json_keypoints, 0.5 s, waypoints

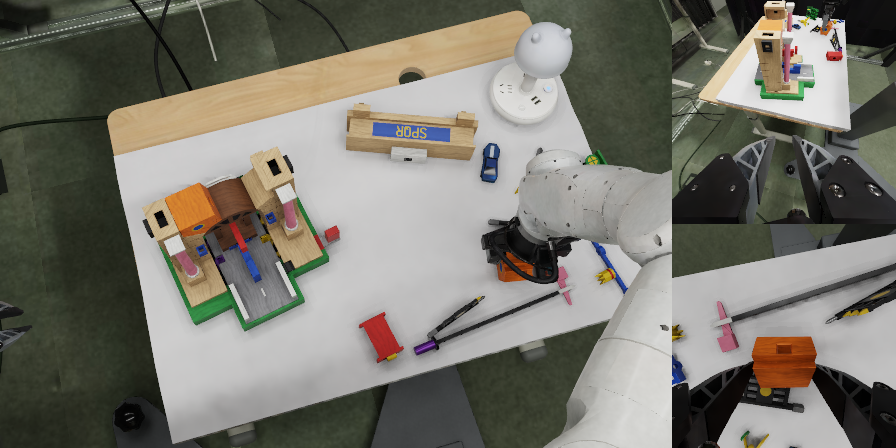R 339 -412 55, -7 0 -100, 17 99 -1, 67. L 389 327 222, 15 -61 -78, -97 -24 0, 21. Camera 83 -37 1230, 31 -8 -95, -26 -96 0
{"right": {"points": [346.8, -412.1, 174.5, 331.1, -454.4, 55.1, 346.0, -368.8, 54.4]}, "left": {"points": [371.9, 399.7, 315.5, 369.4, 321.7, 222.0, 409.6, 331.4, 222.0]}}

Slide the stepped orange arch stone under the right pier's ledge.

{"right": {"points": [347.1, -410.9, 165.6, 334.3, -433.3, 46.1, 341.8, -386.7, 45.8]}, "left": {"points": [371.7, 400.2, 315.5, 369.0, 321.9, 222.1, 409.8, 331.9, 222.1]}}
